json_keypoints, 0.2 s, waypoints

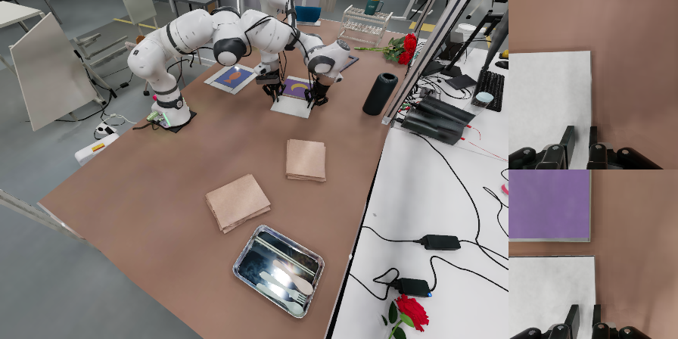R 591 -95 16, -22 3 -98, 96 17 -21, 18. L 395 -132 17, 23 -2 -97, -96 -16 -22, 18. Camera 819 -1102 767, -30 51 -80, 87 50 -1
{"right": {"points": [616.5, -98.7, 133.4, 572.2, -97.8, 20.3, 608.9, -91.3, 12.4]}, "left": {"points": [367.5, -129.4, 133.4, 376.1, -135.3, 12.3, 413.0, -129.1, 20.7]}}

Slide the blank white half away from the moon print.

{"right": {"points": [605.2, -127.6, 139.2, 557.0, -128.5, 27.7, 593.0, -121.9, 18.4]}, "left": {"points": [382.6, -148.1, 140.6, 391.9, -155.1, 19.6, 428.8, -148.6, 28.2]}}
